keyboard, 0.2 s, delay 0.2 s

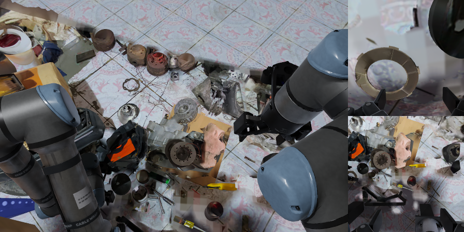R 201 582 242, -10 100 1, 99 10 -7, 87. L -333 1214 211, -7 96 -28, 97 0 -23, 88. Camera 1254, 0 89 47, 100 0 0

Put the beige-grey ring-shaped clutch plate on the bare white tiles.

L> f2
